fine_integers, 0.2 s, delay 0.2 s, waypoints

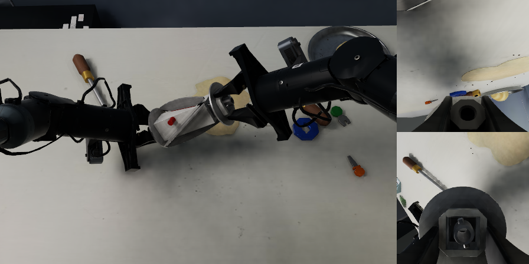R 388 -34 169, 27 66 -70, -53 -50 -68, 39. L 396 93 65, 23 -75 -62, 97 14 18, 26. Camera 66 22 640, 49 -1 -87, -1 -100 0
38848,-3370,16885,-22076,8000,-372,3932,39577,9349,6531,15800,16748,-5505,2569

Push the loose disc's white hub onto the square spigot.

38795,-2407,15990,-22109,7906,-353,0,39540,9254,6581,15821,16719,-5548,0
